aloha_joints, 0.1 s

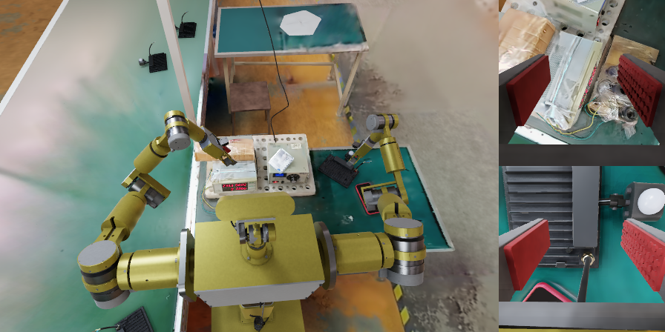R joints -51 70 -101 71 31 -98 139, 571 -543 96, 13 14 -98, 72 -69 0, 58. L joints -149 -95 138 -103 -53 108 -10, 462 63 362, 17 -43 -89, -94 -35 -1, 55. Camera -192 18 1323, 53 -2 -85, -7 -100 -2
[-2.599, -1.650, 2.417, -1.806, -0.922, 1.880, -0.174, 0.66, -0.898, 1.222, -1.766, 1.231, 0.543, -1.718, 2.429, 0.70]

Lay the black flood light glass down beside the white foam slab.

[-2.607, -1.661, 2.422, -1.792, -0.925, 1.886, -0.182, 0.68, -0.828, 1.208, -1.763, 1.272, 0.565, -1.822, 2.458, 0.70]
